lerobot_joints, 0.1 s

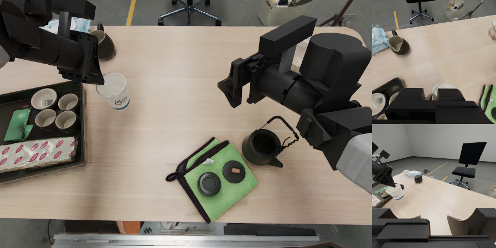R joints 7 76 48 7 -24 -6, 389 -136 179, 79 51 -33, 53 -85 -5, 74. L joints -4 106 94 -47 15 13, 428 191 145, 48 -29 -83, -38 -92 10, 4. Camera 105 -14 548, 43 -1 -90, -5 -100 -1
{"right_j1.pos": 7.3, "right_j2.pos": 76.3, "right_j3.pos": 47.7, "right_j4.pos": 7.1, "right_j5.pos": -24.2, "right_j6.pos": -5.9, "right_grip.pos": 100, "left_j1.pos": -3.7, "left_j2.pos": 105.6, "left_j3.pos": 93.6, "left_j4.pos": -46.9, "left_j5.pos": 14.7, "left_j6.pos": 13.1, "left_grip.pos": 5}

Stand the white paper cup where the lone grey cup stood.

{"right_j1.pos": 3.8, "right_j2.pos": 73.0, "right_j3.pos": 60.7, "right_j4.pos": -21.3, "right_j5.pos": -9.2, "right_j6.pos": -2.9, "right_grip.pos": 100, "left_j1.pos": 2.8, "left_j2.pos": 102.3, "left_j3.pos": 84.4, "left_j4.pos": -39.9, "left_j5.pos": 14.4, "left_j6.pos": 11.2, "left_grip.pos": 0}
